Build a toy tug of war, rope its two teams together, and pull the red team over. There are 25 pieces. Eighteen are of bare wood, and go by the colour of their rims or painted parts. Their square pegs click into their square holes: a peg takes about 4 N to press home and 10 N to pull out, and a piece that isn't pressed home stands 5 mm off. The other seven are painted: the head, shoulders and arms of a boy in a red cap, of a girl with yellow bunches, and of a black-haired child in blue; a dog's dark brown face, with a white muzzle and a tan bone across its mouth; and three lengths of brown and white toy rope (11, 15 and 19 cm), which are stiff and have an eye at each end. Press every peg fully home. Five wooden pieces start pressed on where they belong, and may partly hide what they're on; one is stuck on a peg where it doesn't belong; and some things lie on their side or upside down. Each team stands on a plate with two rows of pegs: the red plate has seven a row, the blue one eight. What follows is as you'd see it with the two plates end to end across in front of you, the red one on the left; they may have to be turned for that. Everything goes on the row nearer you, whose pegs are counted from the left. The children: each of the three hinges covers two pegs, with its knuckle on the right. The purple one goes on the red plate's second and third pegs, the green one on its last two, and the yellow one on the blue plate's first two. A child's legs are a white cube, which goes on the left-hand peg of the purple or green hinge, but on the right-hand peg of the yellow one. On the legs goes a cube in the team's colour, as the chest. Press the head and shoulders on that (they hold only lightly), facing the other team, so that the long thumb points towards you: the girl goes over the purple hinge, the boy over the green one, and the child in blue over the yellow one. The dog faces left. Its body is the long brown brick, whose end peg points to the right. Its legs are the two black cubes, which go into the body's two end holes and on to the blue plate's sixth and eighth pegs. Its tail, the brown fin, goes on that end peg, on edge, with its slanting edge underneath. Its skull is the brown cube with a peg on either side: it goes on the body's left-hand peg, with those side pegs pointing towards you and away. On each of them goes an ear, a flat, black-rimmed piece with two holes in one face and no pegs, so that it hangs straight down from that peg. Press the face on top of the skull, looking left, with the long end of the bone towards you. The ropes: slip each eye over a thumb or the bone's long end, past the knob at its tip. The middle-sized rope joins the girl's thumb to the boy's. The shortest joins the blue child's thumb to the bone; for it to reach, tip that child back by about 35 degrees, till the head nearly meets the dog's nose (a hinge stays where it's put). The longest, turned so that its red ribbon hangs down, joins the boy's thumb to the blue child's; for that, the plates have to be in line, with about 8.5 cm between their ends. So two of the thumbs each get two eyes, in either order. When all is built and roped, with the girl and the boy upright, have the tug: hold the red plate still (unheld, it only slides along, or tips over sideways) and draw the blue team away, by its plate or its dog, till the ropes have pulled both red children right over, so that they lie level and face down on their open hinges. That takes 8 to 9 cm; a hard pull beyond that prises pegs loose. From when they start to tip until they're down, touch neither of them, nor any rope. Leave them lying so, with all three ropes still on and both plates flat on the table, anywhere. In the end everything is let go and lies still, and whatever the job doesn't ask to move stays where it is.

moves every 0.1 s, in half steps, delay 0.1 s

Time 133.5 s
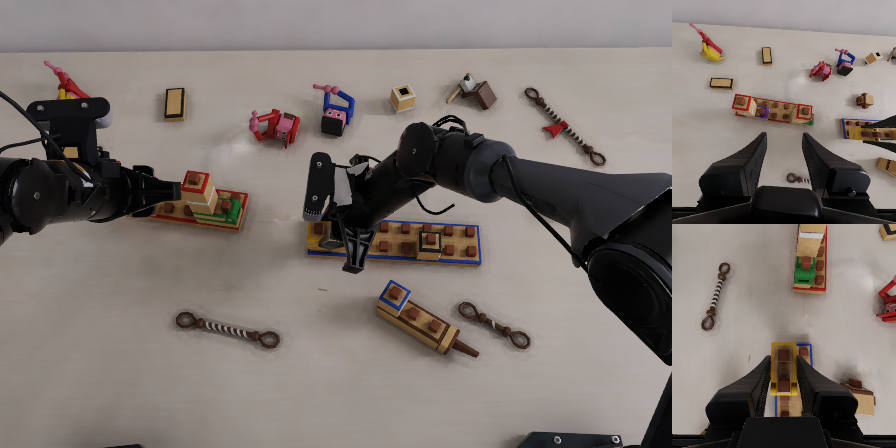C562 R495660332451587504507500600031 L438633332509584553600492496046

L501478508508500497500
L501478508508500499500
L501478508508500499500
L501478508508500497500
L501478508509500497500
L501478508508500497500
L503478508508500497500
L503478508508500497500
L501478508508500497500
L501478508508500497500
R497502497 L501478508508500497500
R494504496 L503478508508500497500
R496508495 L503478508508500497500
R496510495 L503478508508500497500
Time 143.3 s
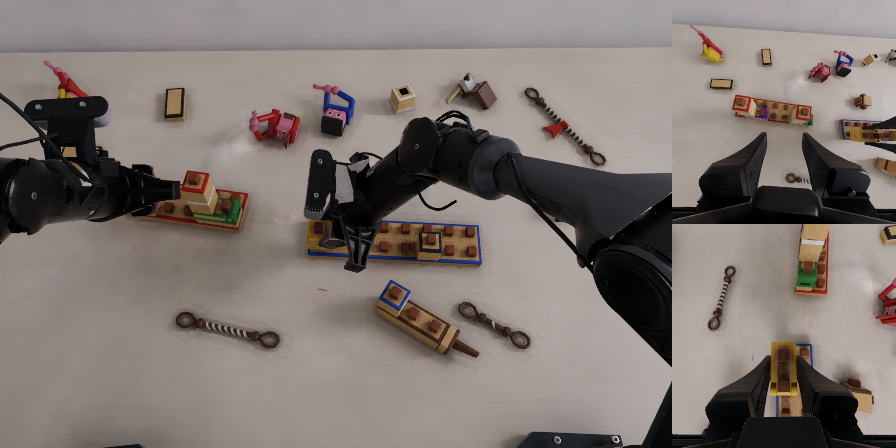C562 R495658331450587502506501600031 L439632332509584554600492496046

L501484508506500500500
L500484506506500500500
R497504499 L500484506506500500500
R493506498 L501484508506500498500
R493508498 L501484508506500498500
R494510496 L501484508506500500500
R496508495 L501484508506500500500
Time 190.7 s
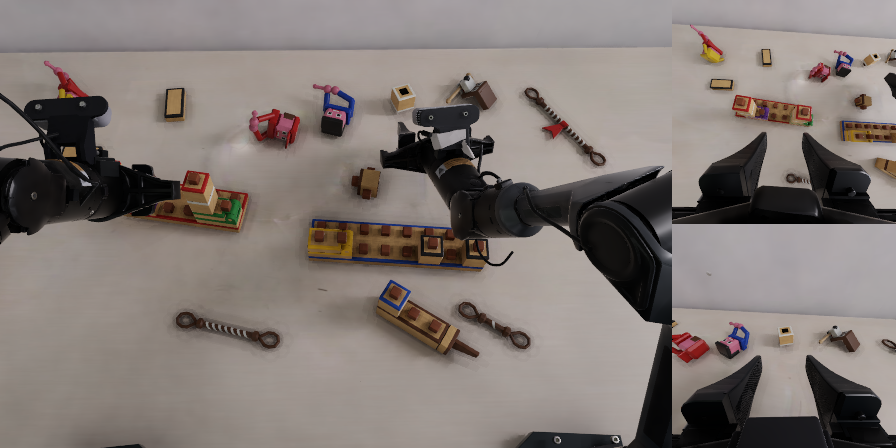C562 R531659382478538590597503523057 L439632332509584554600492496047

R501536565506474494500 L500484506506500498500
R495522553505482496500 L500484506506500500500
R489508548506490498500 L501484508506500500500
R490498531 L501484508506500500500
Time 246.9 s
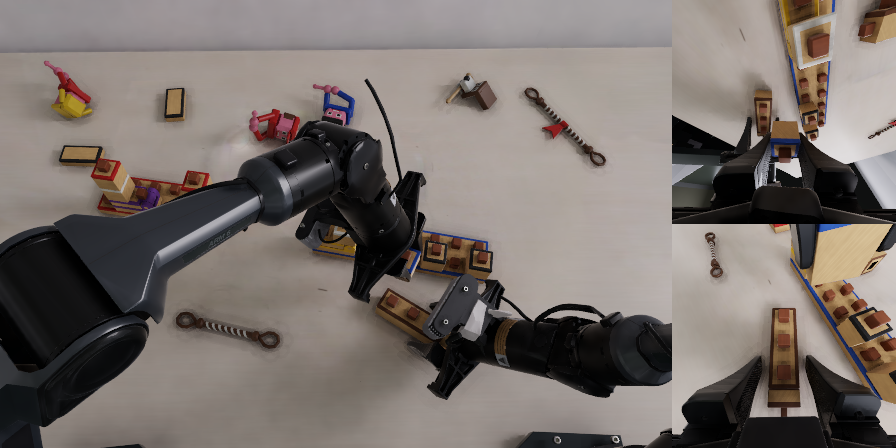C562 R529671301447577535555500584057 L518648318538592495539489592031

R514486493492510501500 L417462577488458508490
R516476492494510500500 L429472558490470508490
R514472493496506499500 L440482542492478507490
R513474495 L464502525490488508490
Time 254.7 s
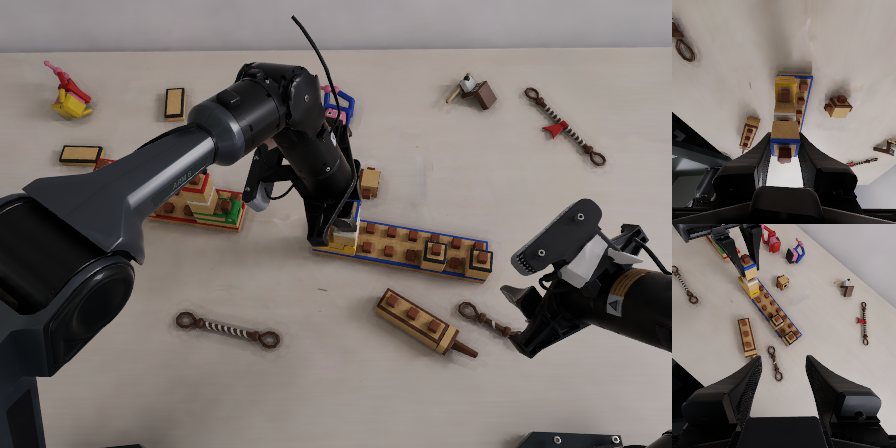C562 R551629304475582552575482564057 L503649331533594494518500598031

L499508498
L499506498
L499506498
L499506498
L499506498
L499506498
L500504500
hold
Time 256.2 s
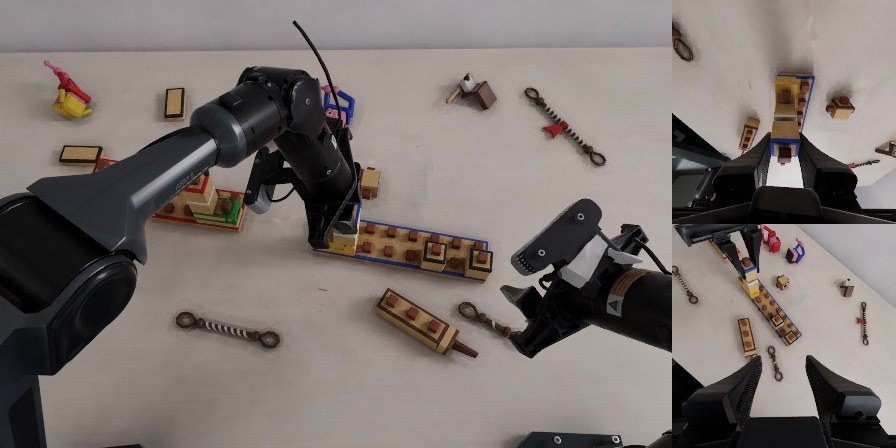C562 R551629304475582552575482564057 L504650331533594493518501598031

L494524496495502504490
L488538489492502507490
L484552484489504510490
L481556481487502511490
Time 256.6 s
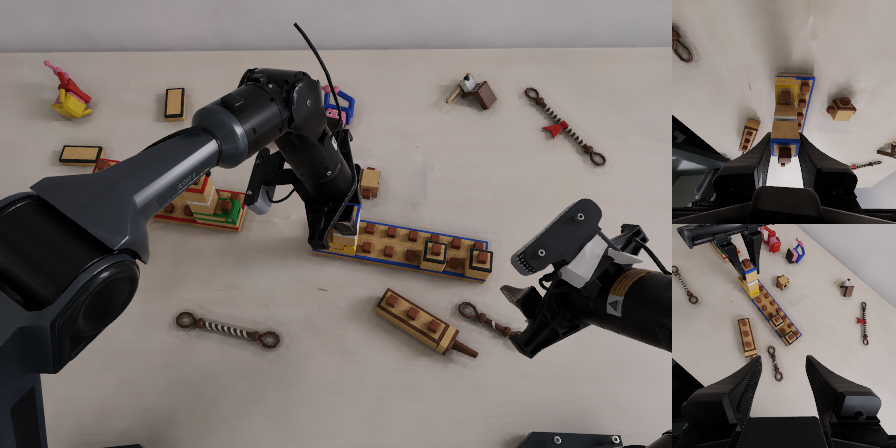C562 R551629304475582552575482564057 L504651331532594492519502598031

L480554479487502511490
L480554479487502511490
L481552481487502511490
L488532489494500506490
L497510499498500501490
L501504502500500500490
L501496504502500499490
L501498504
L501498502
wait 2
L501498502502500499517
L501498502502500499517
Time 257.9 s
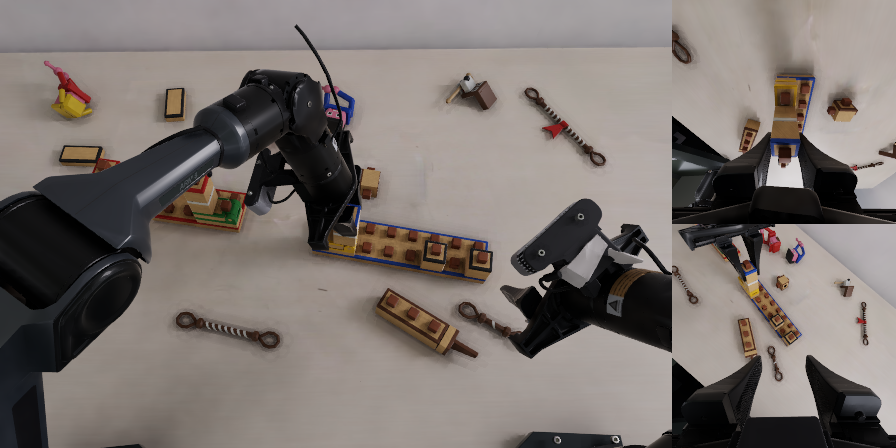C562 R551629304475582552575482564057 L504651331532594492519502598033

L501498502502500499514
hold
hold
hold
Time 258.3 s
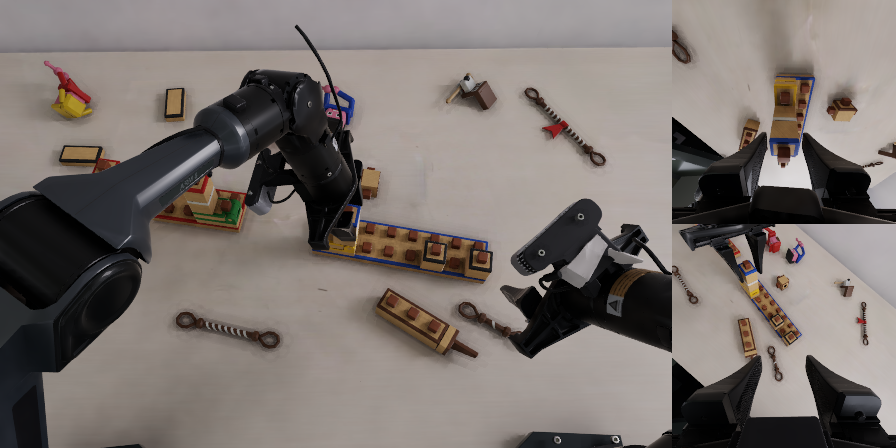C562 R551629304475582552575482564057 L504651331532594493519501598047

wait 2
L496482499
L492466501498500501500
R490510501490498497500 L493446509507500495500
R478520503482496491500 L495430516518500490500
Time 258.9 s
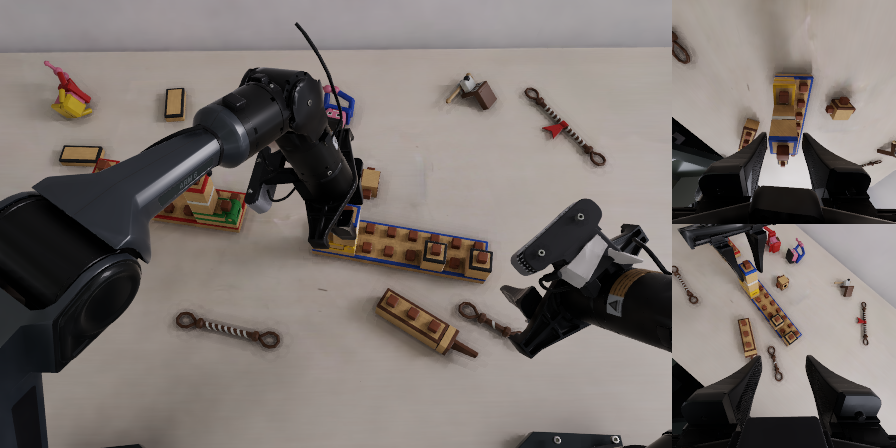C562 R551629304475582552574482564057 L504649331533594493520500598047

R456536507469490485500 L477428520537516491500
R440556510459486480500 L457436521552530497500
R423580510453482474500 L425444515570550507500
R411596505449480469500 L404444510582562516500
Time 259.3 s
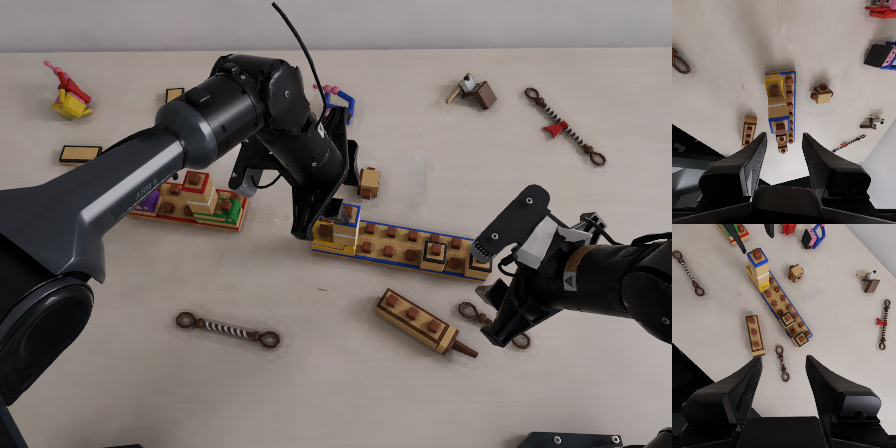C562 R542636306480592533567488573057 L499638332536593511534477591047

R414602496452482470500 L394448494582564523500
R425598490459484472500 L394454486577562528500
R437588490469486479500 L406464480565554528500
R447578493477488483500 L418474477556546527500
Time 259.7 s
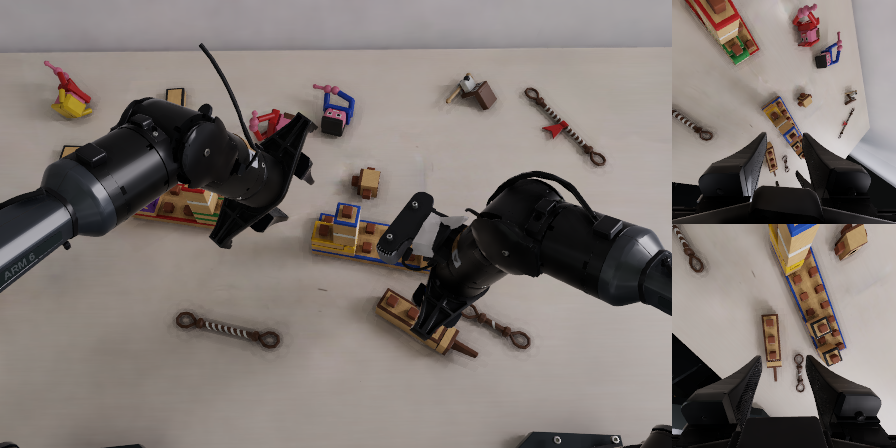C562 R528652306494599508558497581057 L482632329532587537566452557047

R471564491485494488500 L435484478541534522500
R492554488490498491500 L449490480531524517500
R501536491494500494500 L467492490518512511500
R504524494 L483492500510506505500
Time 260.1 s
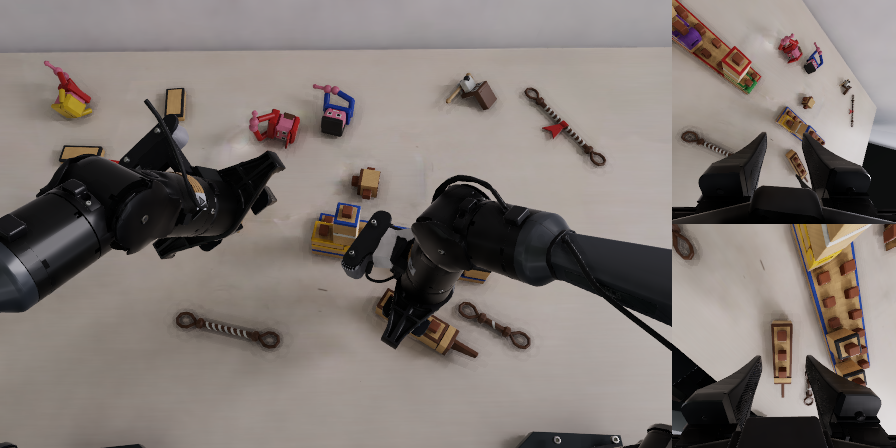C562 R524660305499600502555499583057 L473631324530583547580451536047

R506516494 L492490507506500500500
R505512496 L496490508
R505512496 L496492506
R505512496 L496492506
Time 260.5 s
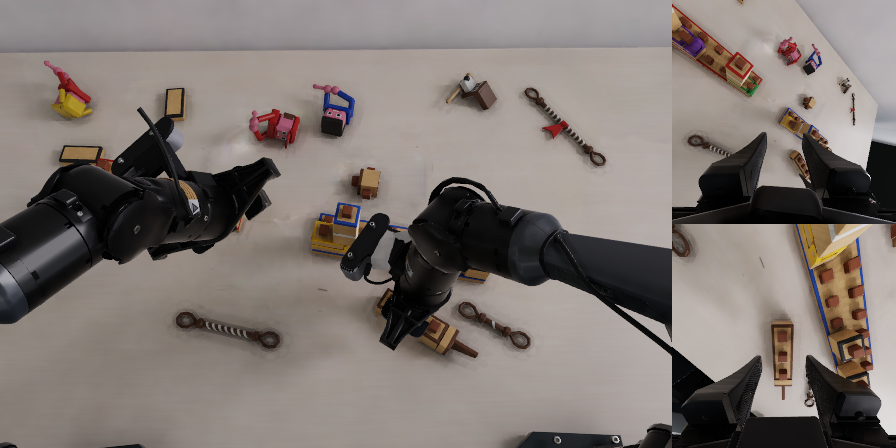C562 R524660305499600502555499583057 L472631324530583548580451534047

R505512496 L496492506
R504512494 L496492506
R505510496 L496492506
R505506496 L496492506
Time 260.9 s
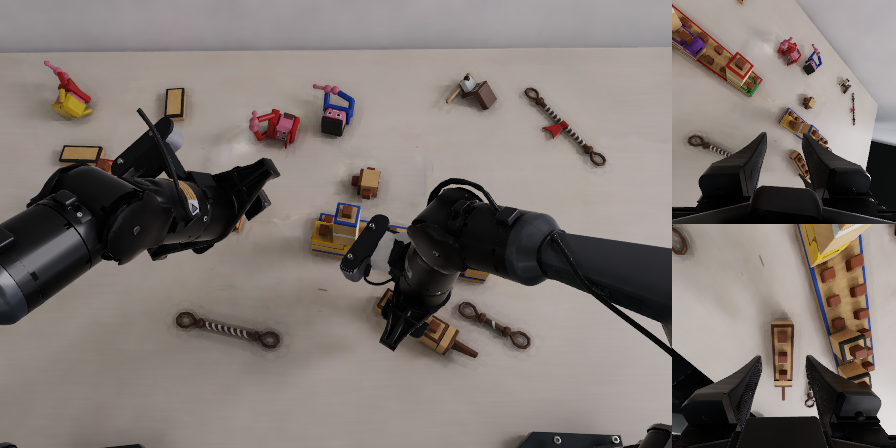C562 R524661305500600501555499583057 L472630324530583548580451534047

R503506497 L498494505
R503504497 L498496505
R503504497
R503504497
R503504497
R503504497
R503504497
R502504499
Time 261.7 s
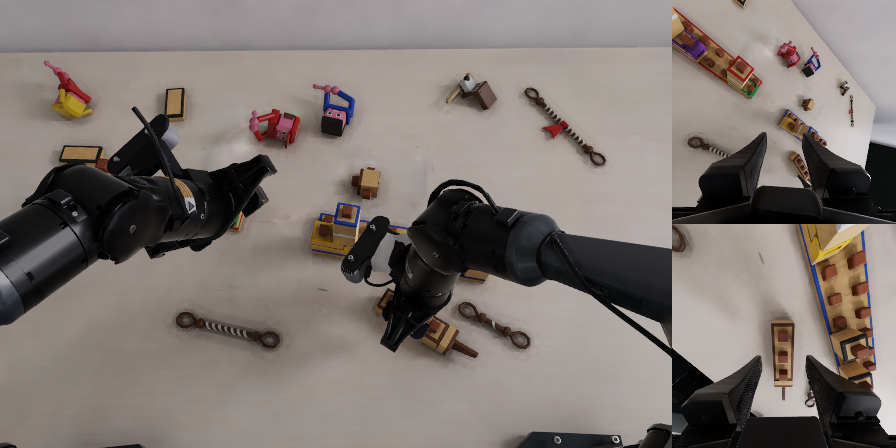C562 R525662304500600501555499583057 L472630325530582549580451534047

hold
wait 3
R495516504503500503500
R492530507506500504500
R493544505503500503500
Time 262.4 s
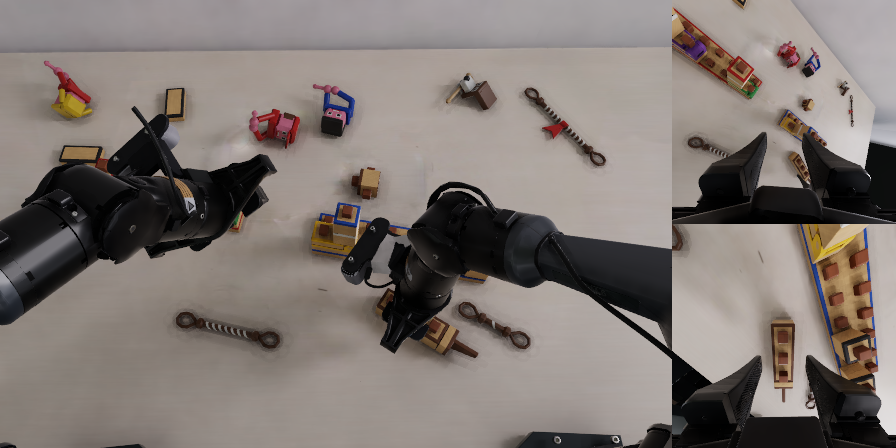C562 R524664305499600502555499583057 L472630325530582549580451534047

R498550501500500500500
R502546495499500496500
R506538494497500497500
R504522494
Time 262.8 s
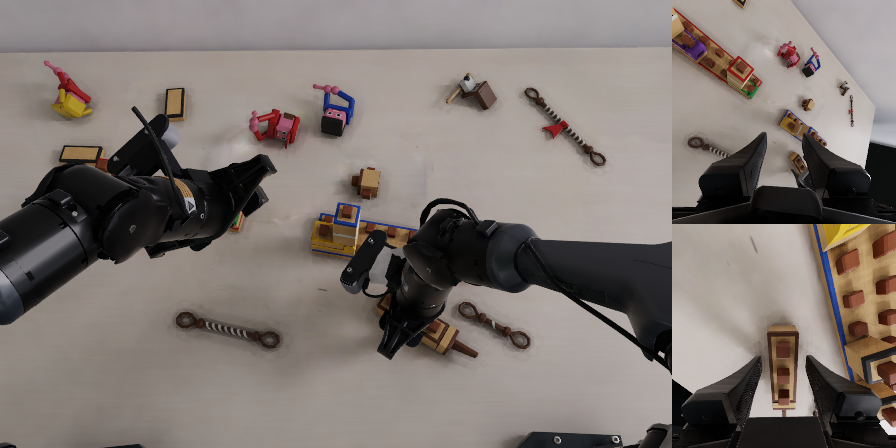C562 R524672304500600501556500583057 L472630325530582549580451534047

R502508499
hold
hold
hold
R500500500500498500460
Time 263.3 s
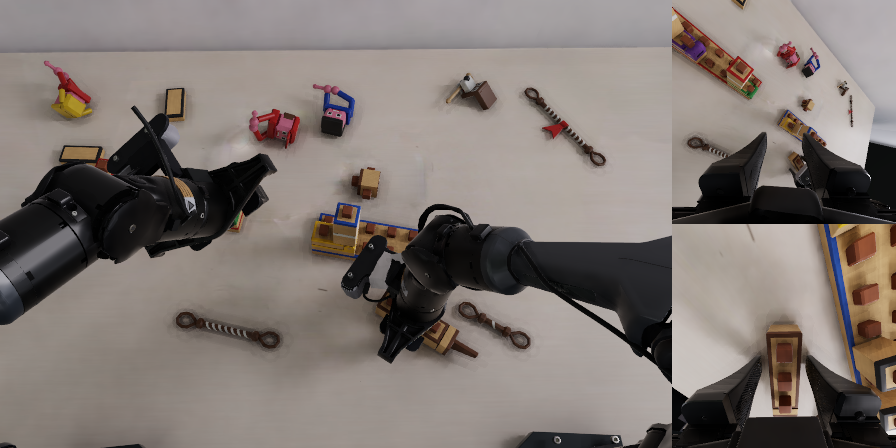C562 R525673304500600500556500583057 L472630325530582549580450534047

R500500500500498500460
R500500500500498500460
R500500500500498500470
R500500500500498500470
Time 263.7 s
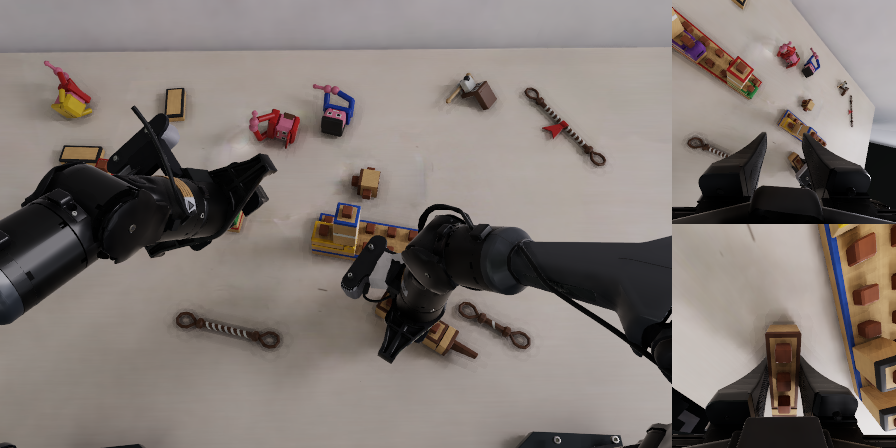C562 R525673304500600500556500583031 L472630325530582549580450534047

R500500500500500500470
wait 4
R508482493499500496490
R514466487495500491490
R513444494496496495490
R508424504499492498490
R514422529503476501490
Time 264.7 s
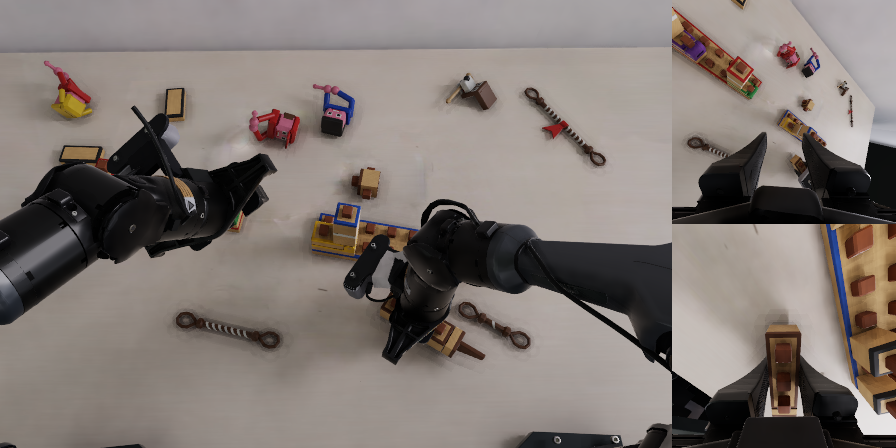C562 R526667302503600498554500584031 L472630325530582549580450534047

R524428545501462502490
R544438565501456502490
R555444578503456501490
R560450577503462501490
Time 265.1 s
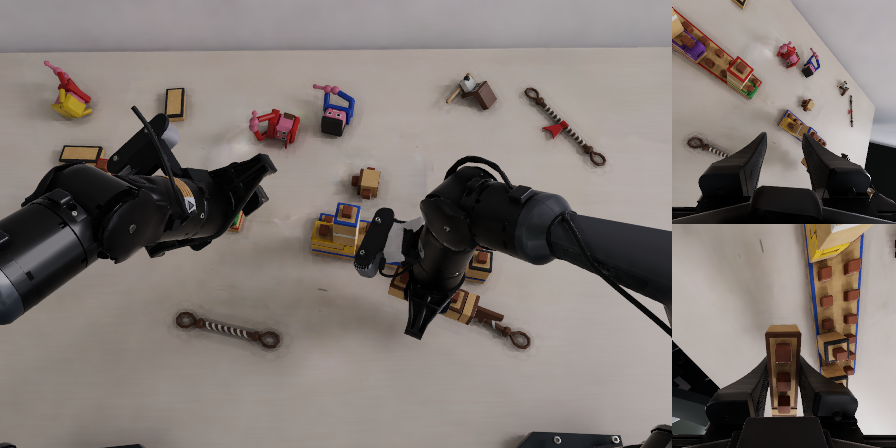C562 R531658312502600499535501594031 L472630325530582549580450534047

R561456572503466501490
R551466563505476502490
R541476558508484504490
R526500531504492501490
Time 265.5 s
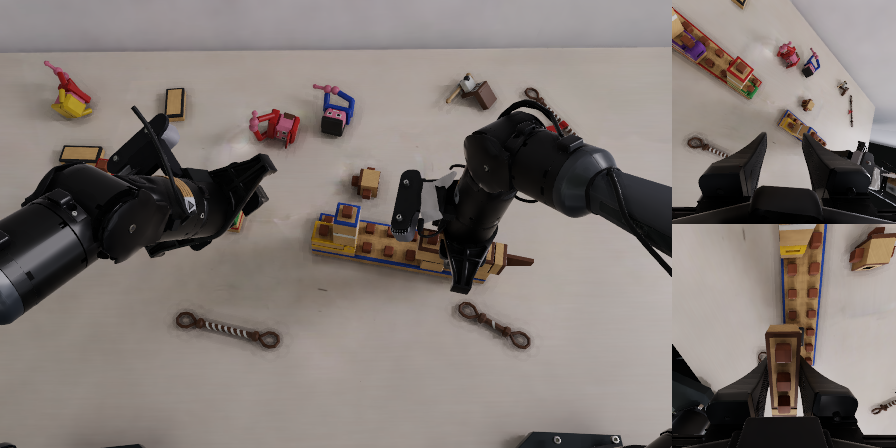C562 R539653323500600501521499598031 L472630325530582549580450534047

R517520511499496498490
R509518501
R509512501
R507502502
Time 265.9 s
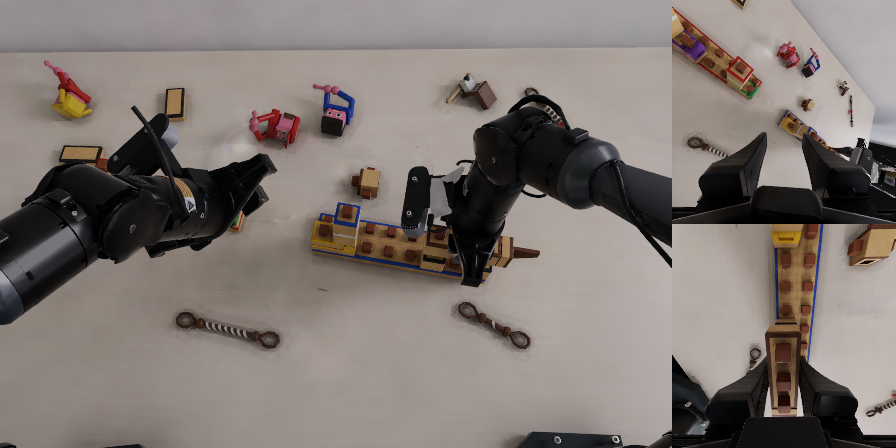C562 R541655323500600500519500598031 L472630325530582549580450534047

R505500502
R505500502
R505500502
R505498502
R505498502
R505498502
R505500502
R505500502
R505500502
R505500502
R505502502
R507506502501502502490
R507510502
R504510501
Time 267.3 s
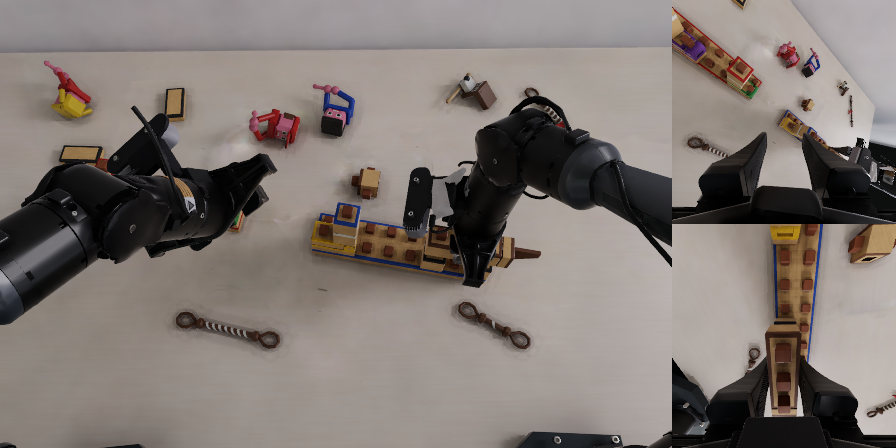C562 R542656324500600500519500598031 L472630325530582549580450534047

R503506501
hold
hold
hold
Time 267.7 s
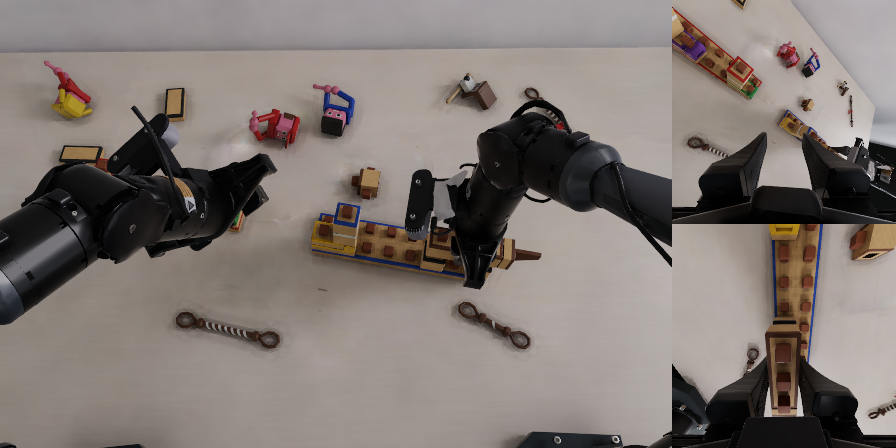C562 R542657324500600501519499598031 L472630325530582549580450534047

R503504501
R500508500
R500510500
R500510500
R498510501
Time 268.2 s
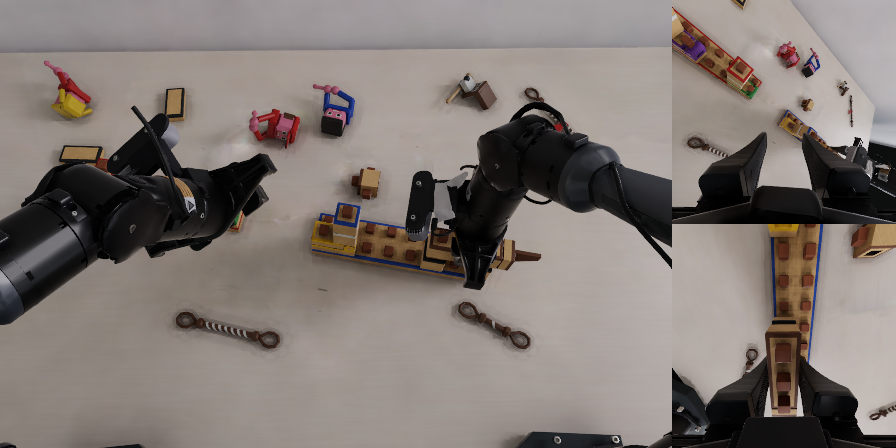C562 R542658324500600501520499598031 L472630325530582549580450534047

R498512501
R501524496496500499490
R502534489492500496490
R506546481487500494490
R511560471483500493490
R514564466482500491490
R517566463480500490490
R514560468482500491490
R512558468482500491490
R505540484490500495490
R497520499498500501490
R497516503501500502490
R495516504501500502490
R496518501
R496520501
R496520501
R496520501
R496520501
R496520501
R496520501
R496520501
R496520501
R496520501
R496520501
R496520501
R496520501
R498506501
R503492501
R500488500
R498482501
R496478501
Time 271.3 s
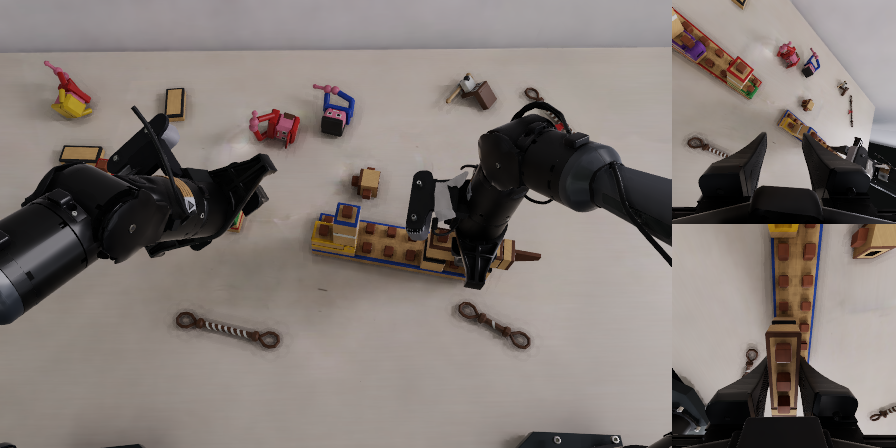C562 R542658324499600501519500598031 L472630325530582549580450534047

R494476502
R496480501
R496484501
R496486501
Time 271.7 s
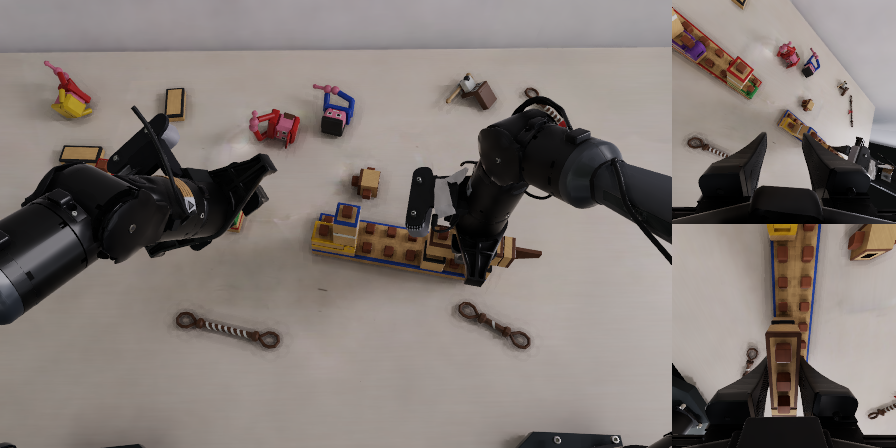C562 R542657324500600500519500598031 L472630325530582549580450534047

R496486501
R496486501
R496486501
R496488501
R497492499
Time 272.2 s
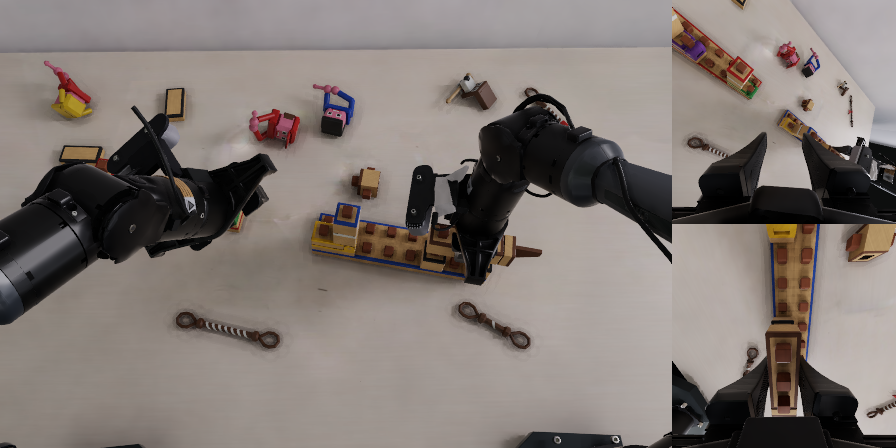C562 R542656325499600500520500598031 L472630325530582549580450534047

R497496499
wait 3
R499504498
R501508496
R501512497
R501516497
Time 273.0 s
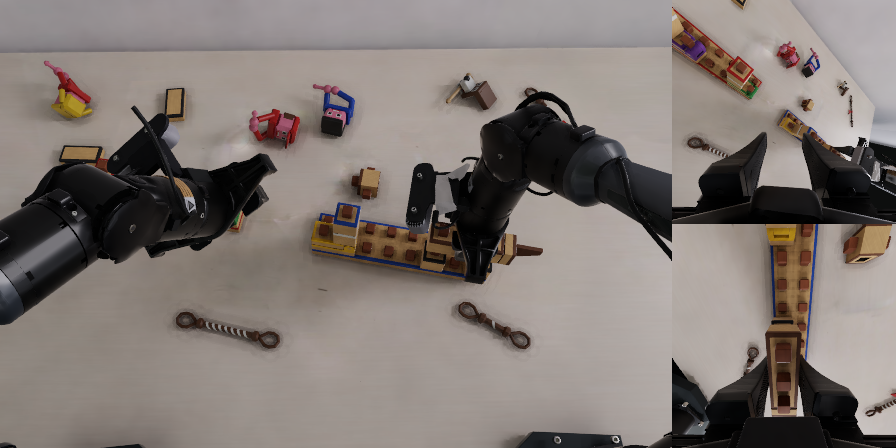C562 R542655324499600500520500598031 L472630325530582549580450534047

R501514496
R499512498
R499510498
R499510498
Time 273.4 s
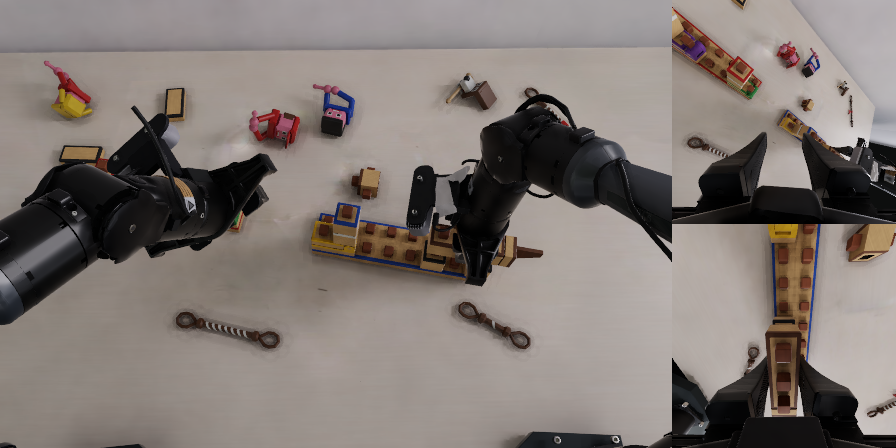C562 R542656324499600500520500598031 L472630325530582549580450534047

R499510498
R499510498
R501508497
R499506498
R500506500
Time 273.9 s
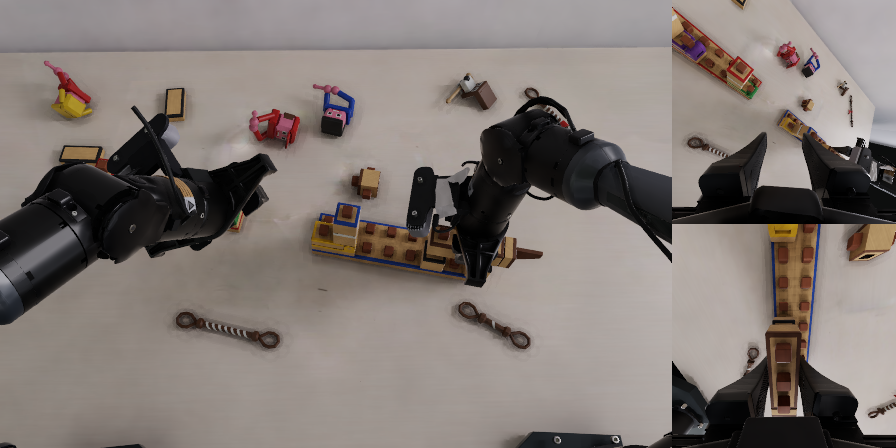C562 R542656324499600501520500598031 L472630325530582549580450534047

R500504500
R500504500
R500504500
R500504500
R499504498
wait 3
R500504500
R498506501
R498508501
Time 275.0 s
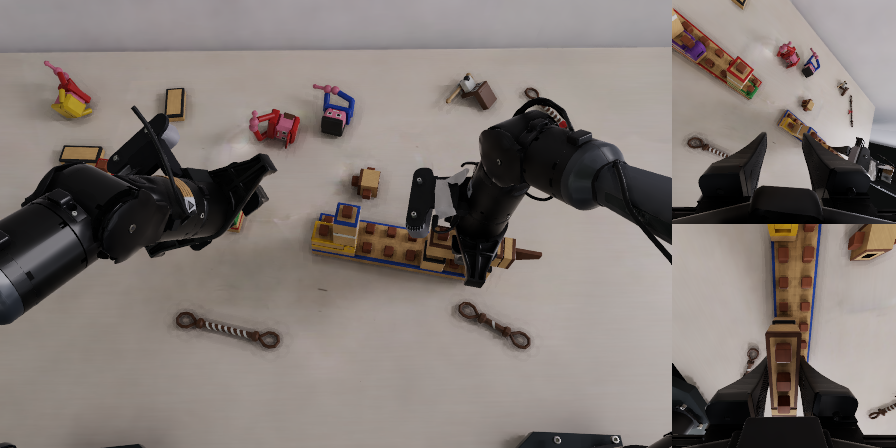C562 R542657324499600500520500598031 L472630325530582549580450534047

R500510500
R500510500
R500510500
R501510502
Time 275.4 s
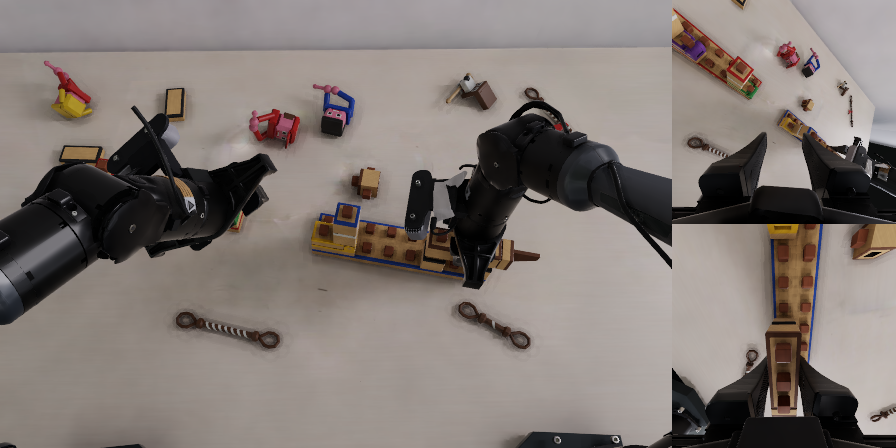C562 R542658324499600500520500598031 L472630325530582549580450534047

R500510500
R504518494497498499490
R509526489492498496490
R512538479487498494490
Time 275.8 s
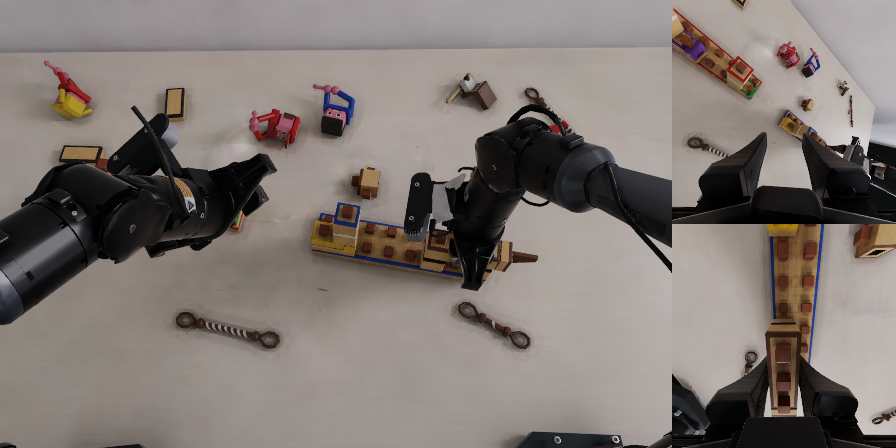C562 R542660324499600500520500598031 L472630325530582549580450534047

R517550471484498491490
R520552466482498491490
R520550461480500490490
R519548464482500491490
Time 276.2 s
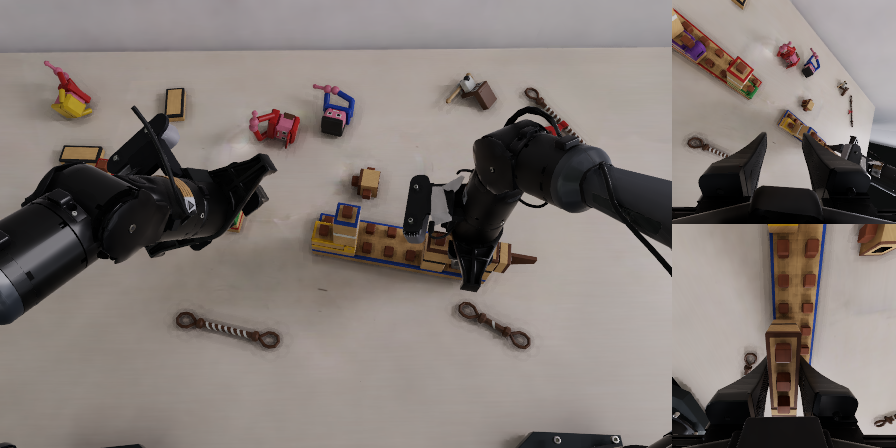C562 R542661324500600500520500598031 L472630325530582549580450534047

R518546466482498491490
R512528481490500495490
R503508497497500499490
R503502501500500500490
R501498504503500501490
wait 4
R501502502502498499517 L508504506487488494532
R500502500500498500517 L517508513474476486532
R501500502500498500515 L538514531454460471518
L555522542440448461500
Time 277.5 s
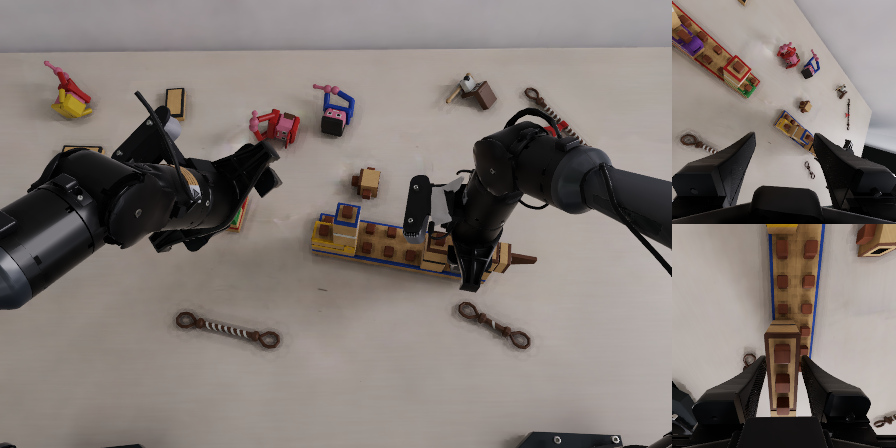C562 R541661324499600501519499598047 L475629328531584545572449546078

R506482492497500499500 L576526561430440450500
R508466487494500496500 L590526570423436444500
R506448492497500499500 L593526578423442444500
R501434502 L593526578425448443500
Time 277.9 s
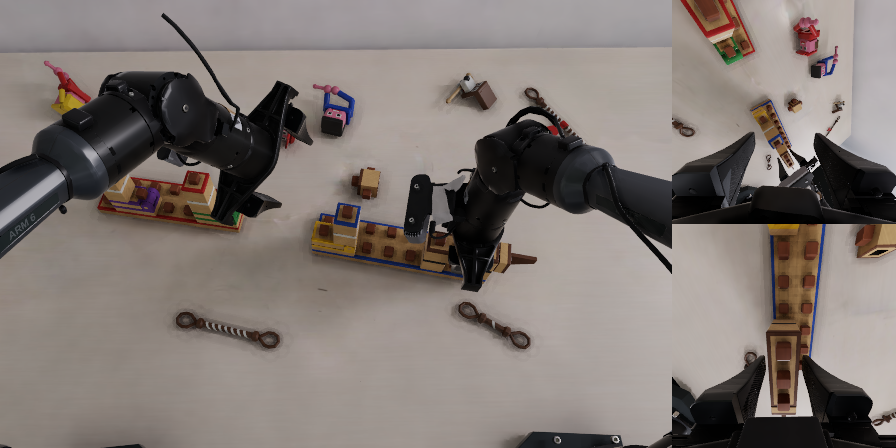C562 R542658324500600500519500598047 L488632342544586526535457583078

R515428512512506504500 L581530569434460451500
R529426515522512509500 L572532562440468455500
R561416511536522513500 L554546545454484471500
R584410505543530515500 L540558531466496482500
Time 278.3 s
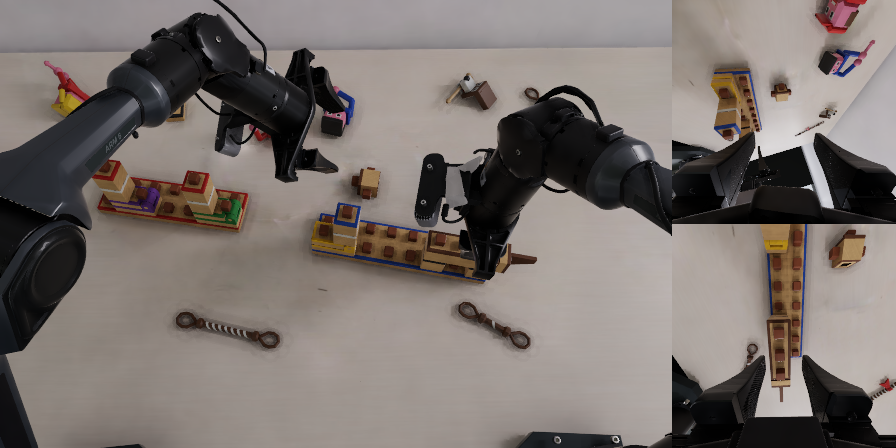C562 R545647325495599510524491597047 L500637356561578512507479598078

R601410493551536514500 L531586515473508495500
R610412481555538513500 L524606509475514500500
R604426470552536510500 L518608504475514502500
R594438465549532506500 L515600499477514502500
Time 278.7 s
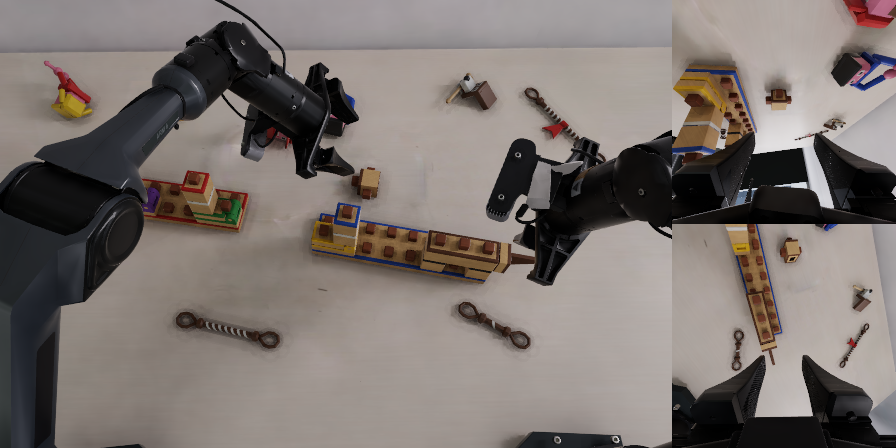C562 R561633322491591540544468584047 L504653360563578500510491599078

R573456466537526504500 L519574493484510501500
R559468469528520501500 L524552490489508499500
R536480481516514499500 L521528486493506498500
R518488492508506499500 L516512484495506498500
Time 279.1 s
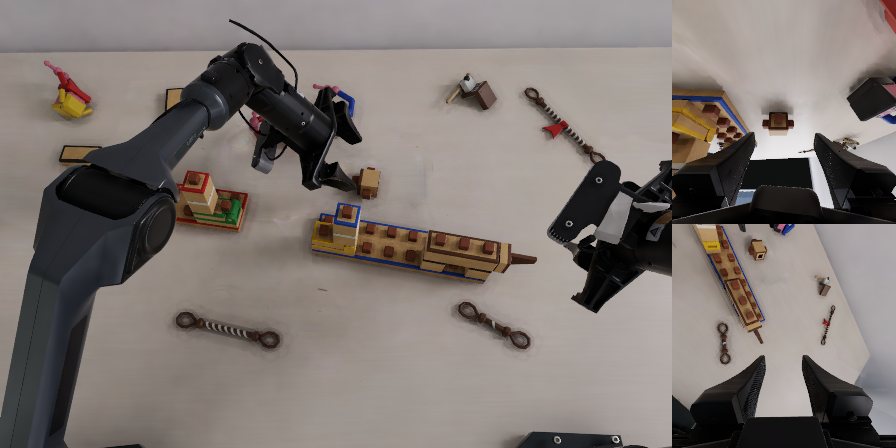C562 R571628317495583556555455571047 L505663362562579495513496599078

R510492499 L513504483496506499500
R507492502 L509502484496504499500
R504492501 L509502484496504499500
R504492501 L509504484496504499500
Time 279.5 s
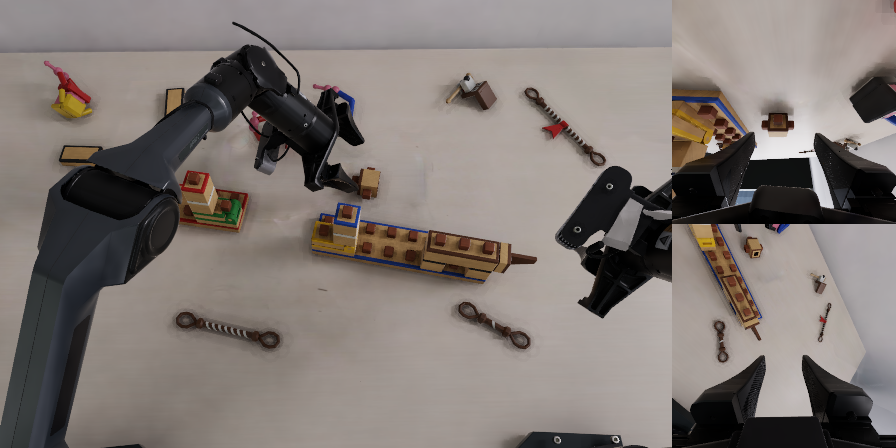C562 R572628316496582557555455570047 L506663362562578495513496599078

R504492501 L509504484496504499500
R504494501 L509504484496504499500
R504494501 L507504485496504499500
R504492501 L507504485496504499500
R504492501 L506504485496504499500
R503492501 L506504485496504499500
R503492501 L506504487496504499500
R503492501 L506504487496504499500
R503492501 L506504485496504499500
R503492501 L506504487
R503494501 L506504487496504499500
R503494501 L506504487
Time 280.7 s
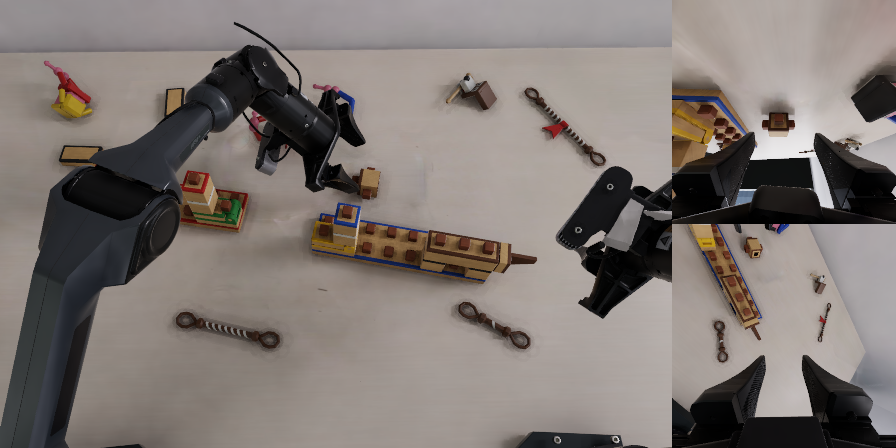C562 R572628316496582557555454570047 L506663361562578495514496599078

R503494501 L506504485496504499500
R503494501 L504504488
R503496501 L504502488
R503496501 L503502490
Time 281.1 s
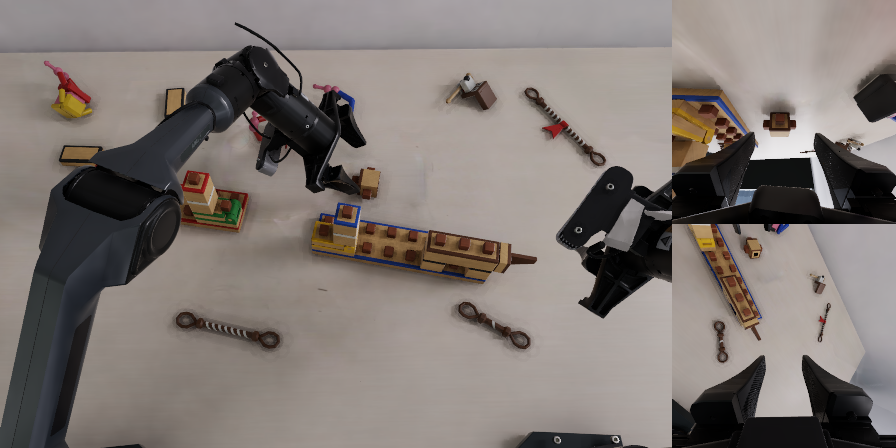C562 R572628316496582557555454570047 L506663361562578494514497599078

R503496501 L503502490
R503496501 L503502490
R503496501 L503502490
R503496501 L503502490
R503496501 L503502490
R503496501 L502502493
R503496501 L502502495
R503496501 L501504497
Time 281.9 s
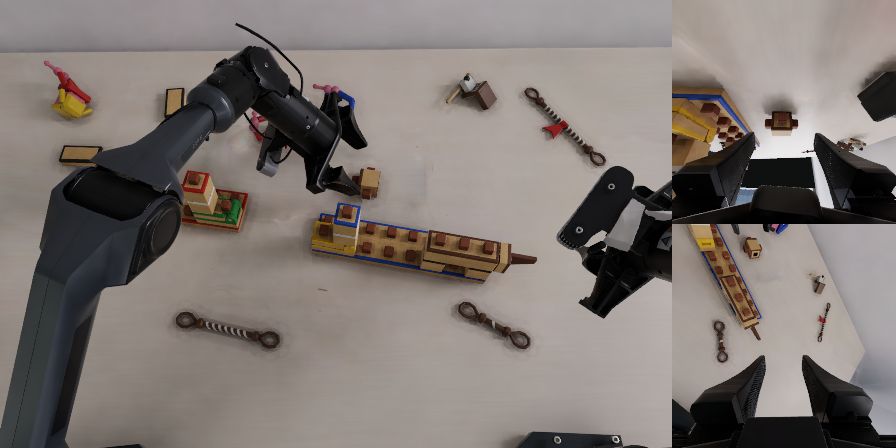C562 R572627316496582557555454570047 L507663360562578492515497599078

R501496502
hold
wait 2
L509512495497502499500
L520522491494504500500
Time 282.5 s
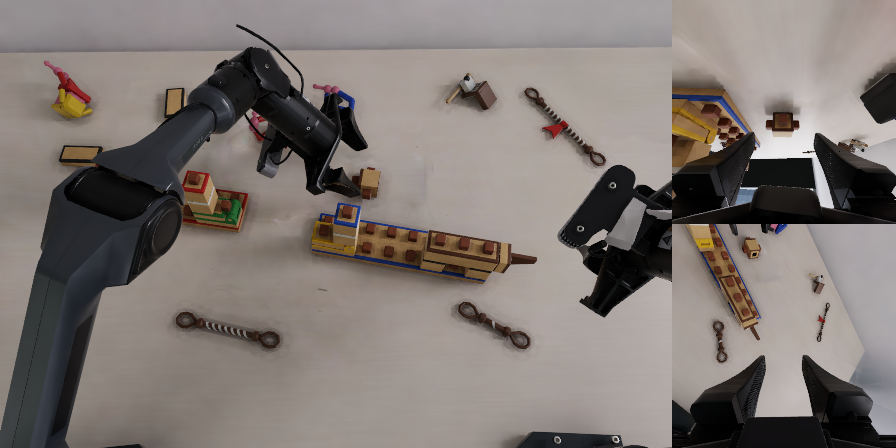C562 R572627317496582557555454569047 L507664360562578492515498599078

L529532492496504499500
L534538495
L530532494
L525526498500500500500
